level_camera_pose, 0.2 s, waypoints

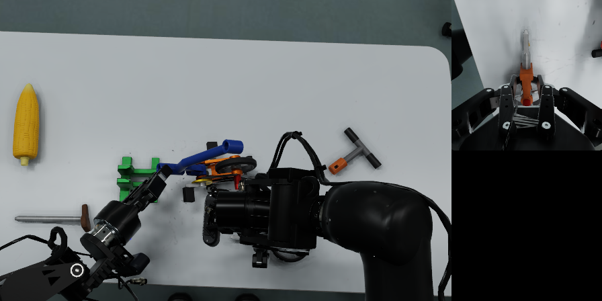R 79 989 129, 16 99 -2, 7 0 100, 36. L -126 947 249, 52 36 77, -54 84 -2, 23. Camera 1044, 0 95 30, 100 0 0
R520747282516599498507500600036 L469737312552536577446584498023

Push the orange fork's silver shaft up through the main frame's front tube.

R520749282517599498507501600036 L469737312552536578446584497008
